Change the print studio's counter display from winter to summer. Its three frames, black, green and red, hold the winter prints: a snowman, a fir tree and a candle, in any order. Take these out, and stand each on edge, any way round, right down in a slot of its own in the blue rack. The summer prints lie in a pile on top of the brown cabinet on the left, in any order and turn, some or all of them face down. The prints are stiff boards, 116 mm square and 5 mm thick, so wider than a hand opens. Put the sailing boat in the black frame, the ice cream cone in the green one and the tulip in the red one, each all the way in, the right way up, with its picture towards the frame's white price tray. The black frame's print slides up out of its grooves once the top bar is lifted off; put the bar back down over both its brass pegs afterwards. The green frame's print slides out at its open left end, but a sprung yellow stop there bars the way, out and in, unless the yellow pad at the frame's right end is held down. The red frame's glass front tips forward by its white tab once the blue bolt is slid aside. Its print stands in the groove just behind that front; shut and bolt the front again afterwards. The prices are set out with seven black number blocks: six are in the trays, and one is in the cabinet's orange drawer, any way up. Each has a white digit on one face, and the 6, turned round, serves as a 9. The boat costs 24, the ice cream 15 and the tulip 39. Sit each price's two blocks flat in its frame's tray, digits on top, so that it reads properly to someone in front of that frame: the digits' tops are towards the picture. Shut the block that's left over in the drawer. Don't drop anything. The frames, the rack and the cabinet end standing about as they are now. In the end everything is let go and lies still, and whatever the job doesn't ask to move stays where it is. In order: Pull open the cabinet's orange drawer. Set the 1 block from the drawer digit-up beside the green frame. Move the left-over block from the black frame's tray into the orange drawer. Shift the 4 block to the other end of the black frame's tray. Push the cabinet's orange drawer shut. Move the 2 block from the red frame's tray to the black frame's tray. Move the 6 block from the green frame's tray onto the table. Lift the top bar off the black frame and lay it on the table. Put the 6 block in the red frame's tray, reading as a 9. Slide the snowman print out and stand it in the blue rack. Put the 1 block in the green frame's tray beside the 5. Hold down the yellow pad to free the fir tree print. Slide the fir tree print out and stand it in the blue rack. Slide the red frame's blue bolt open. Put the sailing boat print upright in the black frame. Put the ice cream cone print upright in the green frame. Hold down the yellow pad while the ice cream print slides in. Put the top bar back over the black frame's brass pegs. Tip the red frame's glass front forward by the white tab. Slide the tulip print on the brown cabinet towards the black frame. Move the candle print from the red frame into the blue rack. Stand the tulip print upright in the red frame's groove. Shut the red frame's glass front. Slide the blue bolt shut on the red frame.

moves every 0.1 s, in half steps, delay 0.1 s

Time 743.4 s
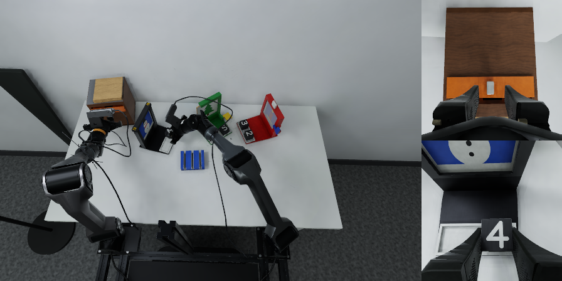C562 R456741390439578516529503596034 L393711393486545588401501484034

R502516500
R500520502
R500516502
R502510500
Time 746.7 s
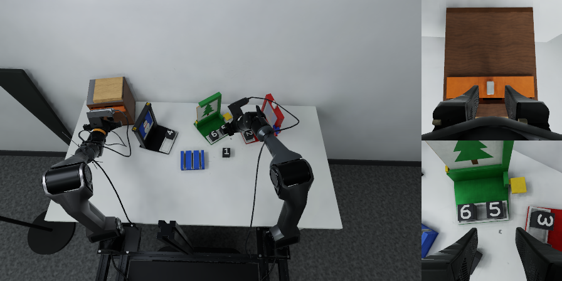C562 R534724388474589538589506546048 L393711393486545588401501484034

R611540510506530499500
R578550507506520499500
R541554504504510499500
R515558504
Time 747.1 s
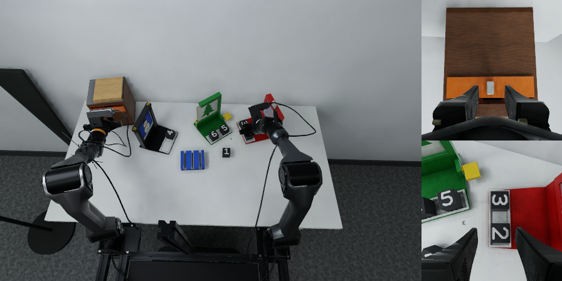C562 R549729389481588545594504533048 L393711393486545588401501484034

R502544500
R502528498
R502516498
R502512498
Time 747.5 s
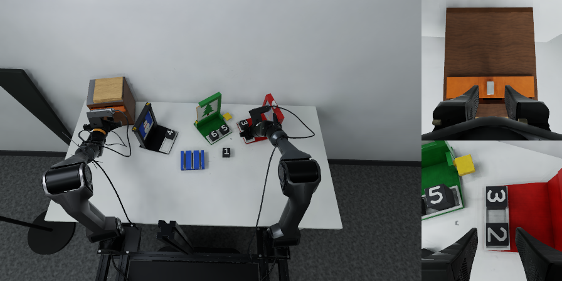C562 R549733389481587545594504533048 L393711393486545588401501484034

R502512498
R502514498
R502512498
R502508498
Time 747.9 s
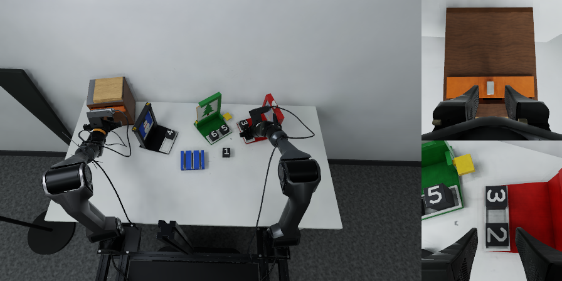C562 R549735389481588544595504532048 L393711393486545588401501484034

hold
hold
hold
R500512500
R500524500
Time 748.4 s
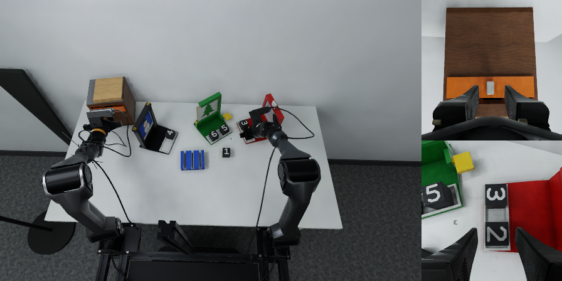C562 R550735389481588544595504532048 L393711393486545588401501484034

R500536502
R500540502
R500536502
R500532502
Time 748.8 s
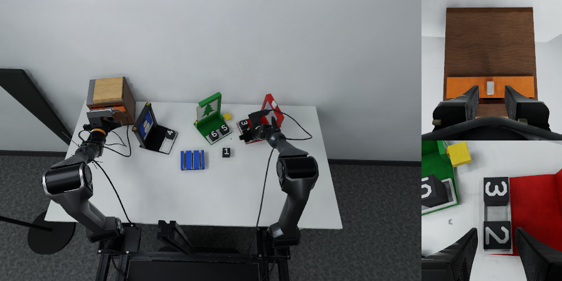C562 R550742389481588544595504532048 L393711393486545588401501484034

R500518502
R500508502
hold
hold
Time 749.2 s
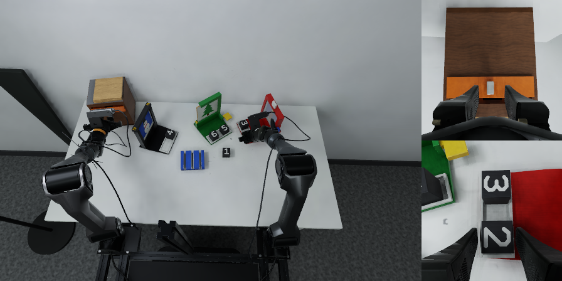C562 R550744389481588544595504532048 L393711393486545588401501484034

hold
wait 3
R500500500500500500460
R500500500500500500460
R500500500500500500467
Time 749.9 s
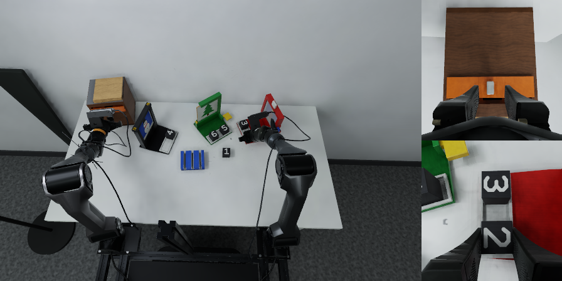C562 R550744389481588544595504532033 L393711393486545588401501484034

R500500500500500500468
R500500500500500500468
R500474500
R500448498
R498424498
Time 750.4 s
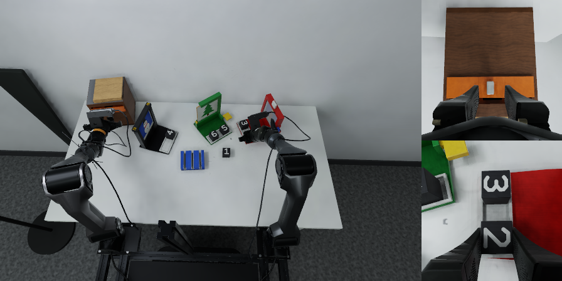C562 R550744388481588544595504532033 L393711393486545588401501484034

R496404501502498500490
R461410486497482496490
R426422467493466493490
R387444444491448491490
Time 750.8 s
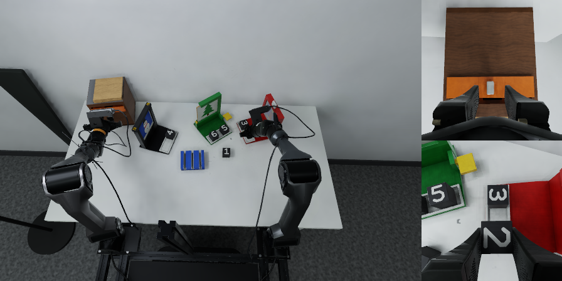C562 R546731387479589541593505538033 L393711393486545588401501484034

R362460432489438492490
R353472425489432492490
R351476423491432493490
R351480421493434497490
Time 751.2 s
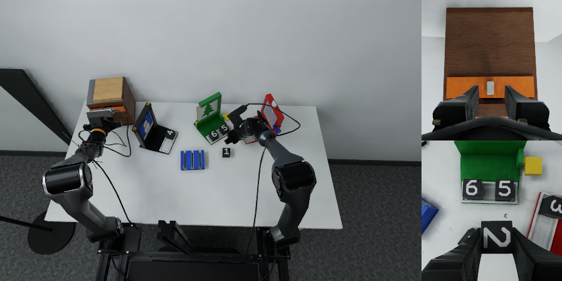C562 R526727378472592527576504564033 L393711393486545588401501484034

R351484421494434501490
R351490421494434503490
R350492419494434503490
R350492417497434505490
